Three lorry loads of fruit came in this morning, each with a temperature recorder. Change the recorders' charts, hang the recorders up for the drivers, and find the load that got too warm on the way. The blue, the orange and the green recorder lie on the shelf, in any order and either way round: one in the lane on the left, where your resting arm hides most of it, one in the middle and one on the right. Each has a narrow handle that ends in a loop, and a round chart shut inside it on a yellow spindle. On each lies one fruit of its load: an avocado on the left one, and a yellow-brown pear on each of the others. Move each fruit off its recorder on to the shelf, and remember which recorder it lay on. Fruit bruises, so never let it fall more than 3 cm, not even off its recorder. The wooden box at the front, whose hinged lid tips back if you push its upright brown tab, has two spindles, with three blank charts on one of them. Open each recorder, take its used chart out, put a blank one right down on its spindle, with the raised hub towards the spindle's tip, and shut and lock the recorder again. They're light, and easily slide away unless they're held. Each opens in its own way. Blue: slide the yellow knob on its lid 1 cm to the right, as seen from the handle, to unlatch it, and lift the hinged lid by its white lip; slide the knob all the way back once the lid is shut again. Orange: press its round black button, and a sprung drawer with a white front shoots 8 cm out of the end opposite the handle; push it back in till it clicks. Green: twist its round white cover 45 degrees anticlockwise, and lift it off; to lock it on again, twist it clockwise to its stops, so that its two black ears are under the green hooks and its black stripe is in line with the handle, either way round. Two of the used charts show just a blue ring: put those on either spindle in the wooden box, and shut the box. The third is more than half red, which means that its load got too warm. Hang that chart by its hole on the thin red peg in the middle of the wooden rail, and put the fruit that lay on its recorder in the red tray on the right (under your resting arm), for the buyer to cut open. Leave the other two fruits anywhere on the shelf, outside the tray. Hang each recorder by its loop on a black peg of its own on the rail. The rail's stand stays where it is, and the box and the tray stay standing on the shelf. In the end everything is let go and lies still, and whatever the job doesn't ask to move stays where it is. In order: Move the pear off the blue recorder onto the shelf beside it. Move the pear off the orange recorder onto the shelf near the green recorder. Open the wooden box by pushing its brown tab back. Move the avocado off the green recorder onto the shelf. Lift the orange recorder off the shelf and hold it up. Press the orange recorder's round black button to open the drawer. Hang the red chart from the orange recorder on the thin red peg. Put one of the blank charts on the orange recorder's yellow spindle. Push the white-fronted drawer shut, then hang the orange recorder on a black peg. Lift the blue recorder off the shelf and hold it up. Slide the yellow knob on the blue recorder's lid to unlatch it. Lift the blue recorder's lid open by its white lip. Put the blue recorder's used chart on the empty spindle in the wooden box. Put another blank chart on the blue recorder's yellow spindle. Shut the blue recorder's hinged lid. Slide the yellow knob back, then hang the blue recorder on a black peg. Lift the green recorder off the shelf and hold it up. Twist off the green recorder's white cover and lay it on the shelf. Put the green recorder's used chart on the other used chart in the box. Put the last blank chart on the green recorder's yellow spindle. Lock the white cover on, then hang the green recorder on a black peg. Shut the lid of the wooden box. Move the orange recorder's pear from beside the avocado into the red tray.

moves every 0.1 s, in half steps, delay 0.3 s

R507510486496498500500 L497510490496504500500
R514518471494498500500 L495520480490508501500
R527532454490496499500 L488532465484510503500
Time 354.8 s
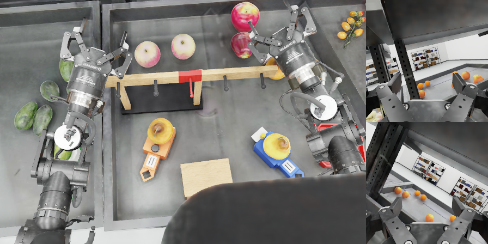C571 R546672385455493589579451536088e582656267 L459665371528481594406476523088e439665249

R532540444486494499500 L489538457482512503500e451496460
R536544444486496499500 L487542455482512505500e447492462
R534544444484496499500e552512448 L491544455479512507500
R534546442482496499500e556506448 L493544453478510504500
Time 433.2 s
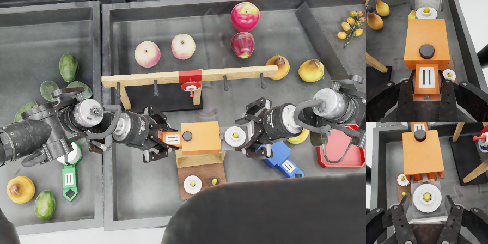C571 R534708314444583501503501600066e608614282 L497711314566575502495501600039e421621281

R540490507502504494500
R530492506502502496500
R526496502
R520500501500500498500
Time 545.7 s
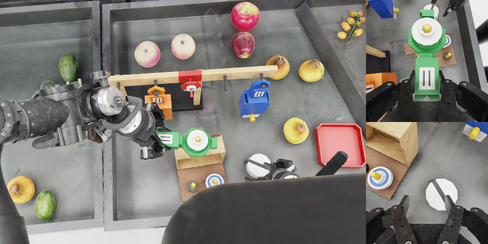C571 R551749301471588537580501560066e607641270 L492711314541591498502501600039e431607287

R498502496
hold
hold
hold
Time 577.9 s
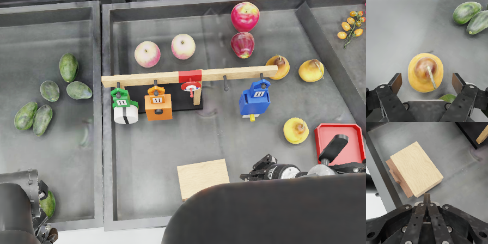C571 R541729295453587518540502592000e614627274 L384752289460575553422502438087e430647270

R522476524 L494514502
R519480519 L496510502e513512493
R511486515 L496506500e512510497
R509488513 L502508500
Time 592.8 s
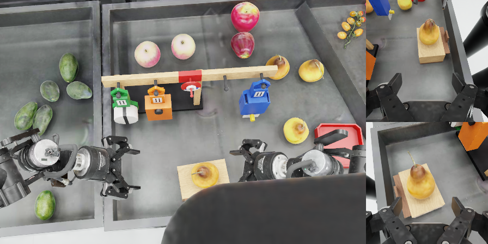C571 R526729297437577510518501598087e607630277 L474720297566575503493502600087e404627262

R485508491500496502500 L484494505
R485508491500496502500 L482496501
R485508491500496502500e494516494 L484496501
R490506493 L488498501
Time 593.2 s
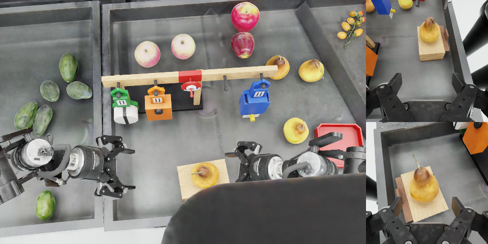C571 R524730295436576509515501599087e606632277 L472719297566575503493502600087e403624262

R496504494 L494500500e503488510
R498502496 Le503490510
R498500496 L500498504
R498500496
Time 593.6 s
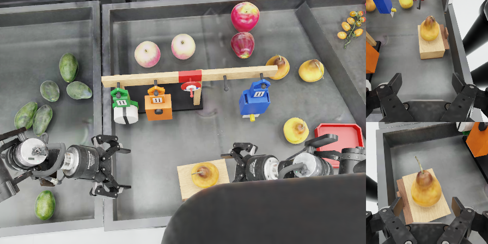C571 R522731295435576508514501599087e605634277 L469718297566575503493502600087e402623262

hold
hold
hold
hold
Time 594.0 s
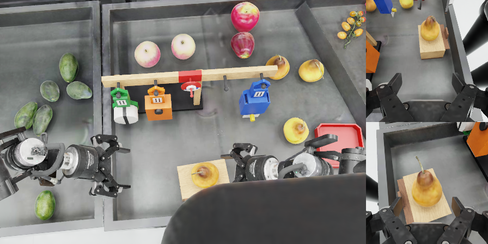C571 R522731294435576508514501599087e605634277 L470718297566575503493502600087e403622263

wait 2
R492512501
R484522503
R474530502
R470532502
R472530500
R480520499
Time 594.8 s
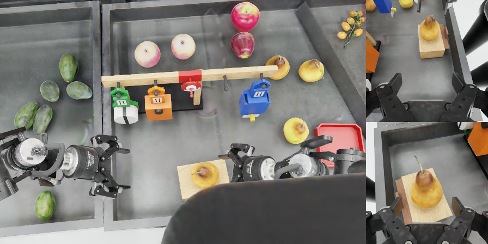C571 R519734295436576509514501599087e602637277 L469718297566575503493502600087e403622263

R484516499
R486514499
R486514499
R488512499
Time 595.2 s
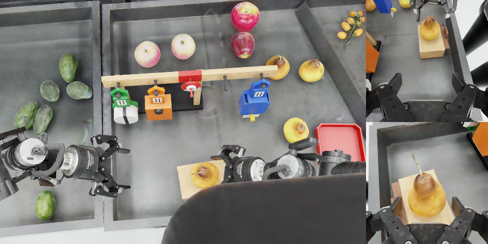C571 R515739296435576508514501599087e597641277 L469718297566575503493502600087e403622263

R490510499
R490510499
R490510501
R492506499
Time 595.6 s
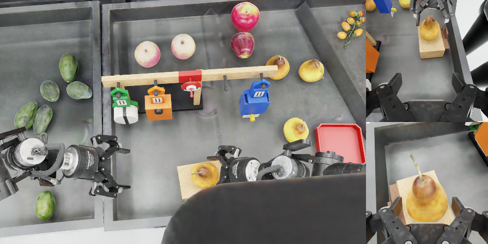C571 R513742296435576508514501599087e594643276 L469718297566575503493502600087e403622263

R496502500
hold
hold
hold
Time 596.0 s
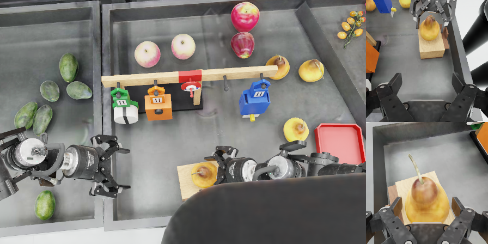C571 R512743296435576508514501599087e592644276 L469718297566575503493502600087e403622263

hold
R500500500500500502495
R500500500500500502495
R502502498500500500490
R500500500500500500490
R500500500500500500490
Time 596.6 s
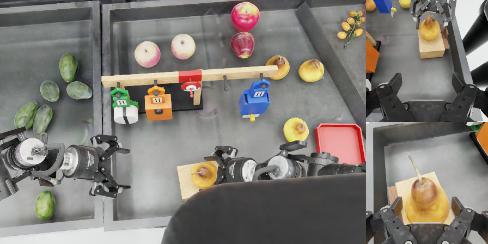C571 R512743296435575508514501599084e592645276 L469718297566575503493502600087e403622263

R500500500500500500490
R500500500500500500490
R500500500500500500490
R502500500500500500490
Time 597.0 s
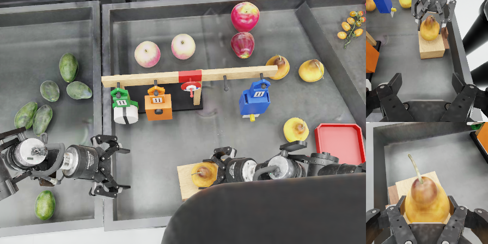C571 R512743296435575508514501599072e592645276 L469718297566575503493502600087e403622263

R502500500500500500490
R502500500500500500495
R502500500500500500495
R502500500500500500495
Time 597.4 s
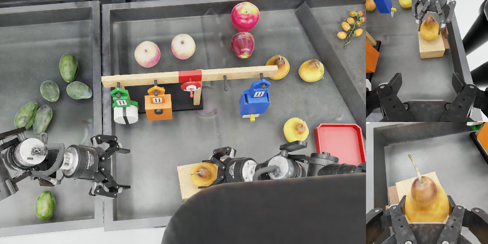C571 R511743296435575508514501599069e592645276 L469718297566575503493502600087e403622263

R500500500500500500505
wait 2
R500488500
R500478500
R510462507502504498500
R517452511502508498500
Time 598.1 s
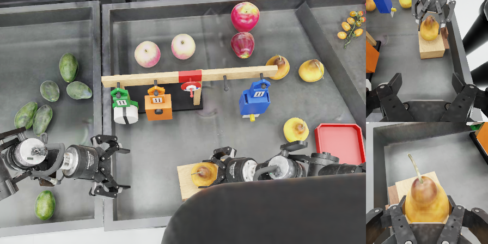C571 R512742295435575508513502599069e593644276 L469718297566575503493502600087e403622263

R541466519500520498500
R564488527498530496500
R551500516498520496500
R549504514498520496500
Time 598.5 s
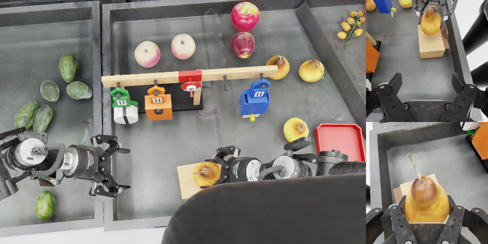C571 R515735297436576512520501598069e599640277 L469718297566575503493502600087e403622263

R561502518496530496500
R555504514496524496500
R553504512498524496500
R563504519498530496500e536502467
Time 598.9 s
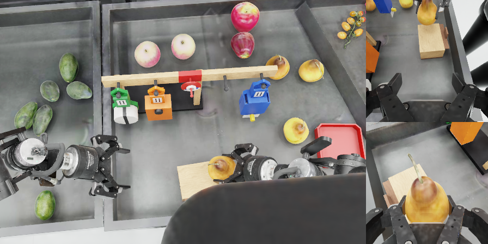C571 R527735301442578522538502592069e606638274 L469718297566575503493502600087e403622263

R553506512498524498500e530504472
R556508508498526498500
R563504513496530498500
R551502512498522498500
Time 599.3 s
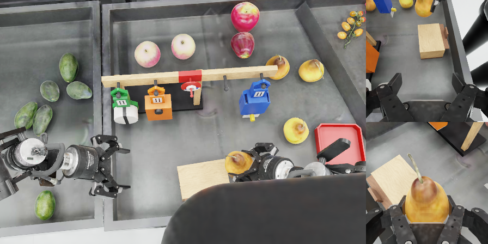C571 R538736304448580530553502585069e612637269 L469718297566575503493502600087e403622263

R553504514500524498500
R561504516498532498500
R551504510498524498500
R549502512500524498500
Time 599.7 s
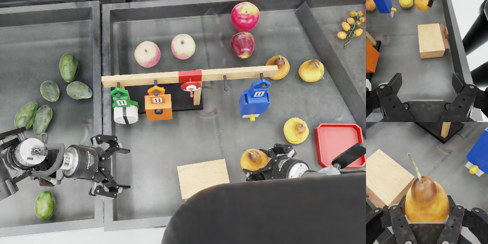C571 R548737307455581538568503573069e616637265 L469718297566575503493502600087e403622263

R563504517500532498500
R549504512500522498500
R549506510500522498500
R563504517500532500500e514506471
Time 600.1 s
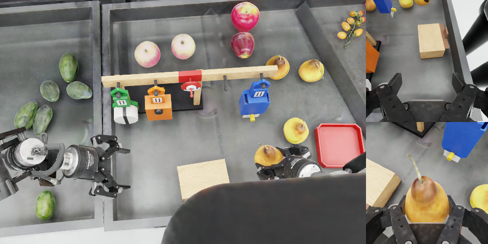C571 R560738310465582546582502558069e619636261 L469718297566575503493502600087e403622263

R551504512500524498500e512506475
R554508506500524498500
R563508513502532500500
R551506512502524498500
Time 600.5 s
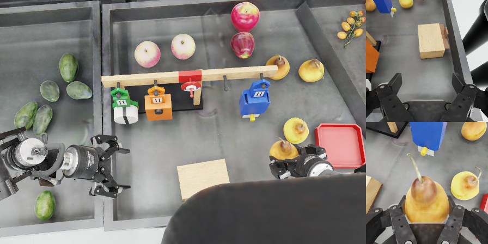C571 R570738313474582551590502543069e622637257 L469718297566575503493502600087e403622263

R549506510500522498500
R563504517502532500500
R551504512502524500500
R547506509502522500500
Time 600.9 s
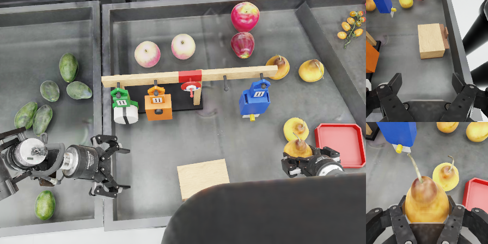C571 R580739316483581556596502526069e623638254 L469718297566575503493502600087e403622263

R561506516504530500500
R547506511502522498500
R543506509502522498500
R557506518504532500500
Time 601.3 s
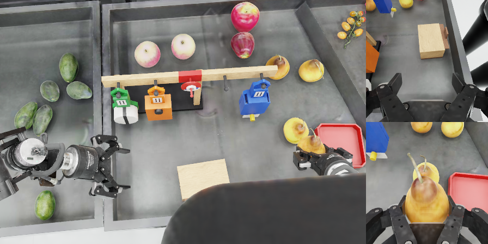C571 R592740320495580560600501506069e623639253 L469718297566575503493502600087e403622263

R545506513502524500500
R543506511502522500500
R553506516504528500500
R547504513504522498500
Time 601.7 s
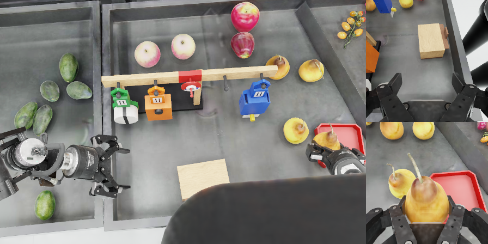C571 R602741322506579561599501489069e622640252 L469718297566575503493502600087e403622263

R535506509502518498500e493516491
R533504508502520500500e490516493
R532506504502518500500
R526506506502512498500
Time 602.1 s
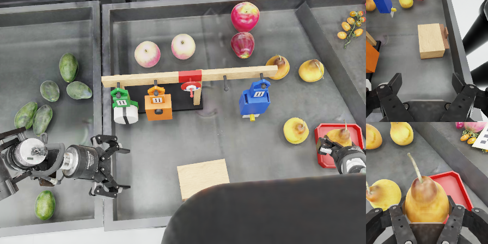C571 R612742326516577561596501473069e621642251 L469718297566575503493502600087e403622263

R520504507502510498500
R512502505502508500500
R510500507502506500500
R512500507502508500500
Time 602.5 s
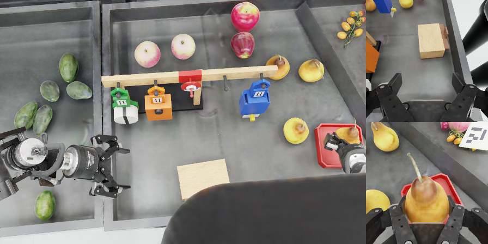C571 R618743326523577560593501464069e620644251 L469718297566575503493502600087e403622263

R514500507502508500500
R514500507502508500500
R512498507502506500500
R504498506
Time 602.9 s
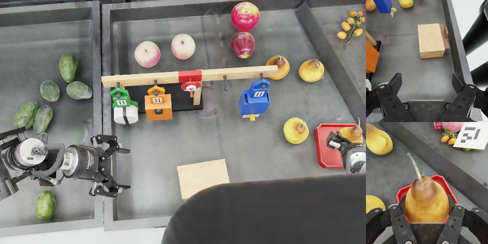C571 R621743327526576560591501459069e619645251 L469718297566575503493502600087e403622263

R500498506
R498498506
R498498506
R498498504
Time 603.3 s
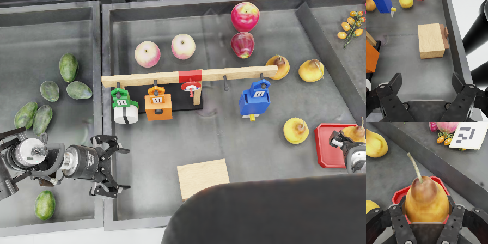C571 R622743327527576559590501457069e618646251 L469718297566575503493502600087e403622263

hold
hold
hold
R500508502
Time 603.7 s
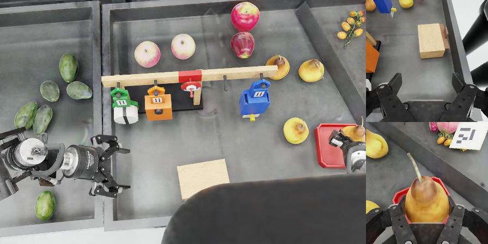C571 R622743328527576559590501457069e618646251 L469718297566575503493502600087e403622263

R500516502
R500530500
R498538500
R498530498
R496526498
R498524500
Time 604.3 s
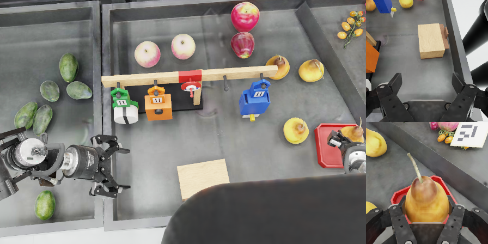C571 R622748328527575560590502457069e615649252 L469718297566575503493502600087e403622263

R498522500
R498518500
R498516498
R498516498
